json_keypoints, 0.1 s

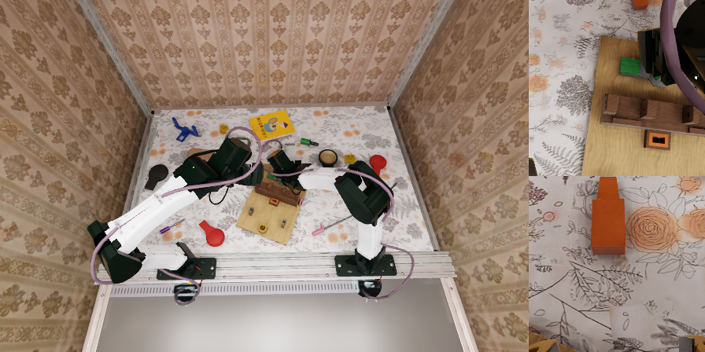R 387 -57 57, 73 -2 -68, 0 -100 2, 52. L 249 88 261, 57 -29 -76, -26 -95 17, 78. Camera -169 16 958, 49 2 -87, -1 -100 -3
{"right": {"points": [299.6, -54.9, 139.1, 387.2, -21.1, 56.1, 387.0, -93.1, 57.8]}, "left": {"points": [180.6, 123.1, 352.5, 236.5, 41.0, 269.1, 262.3, 134.4, 252.5]}}

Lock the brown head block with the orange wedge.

{"right": {"points": [306.9, -50.3, 146.8, 399.3, -16.6, 69.3, 397.7, -88.4, 69.5]}}
